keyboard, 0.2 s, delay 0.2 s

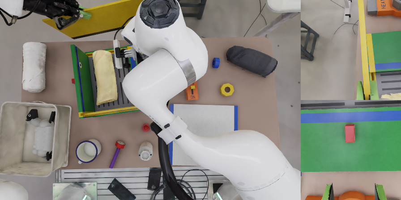R -3 637 164, -5 100 -1, -14 0 99, 50. L -193 510 283, 67 74 10, 15 0 -99, 7. Camera 845, -1 100 6, 100 1 0

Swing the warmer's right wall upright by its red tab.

R> a5 f9 l1 L> f5 s2 x7
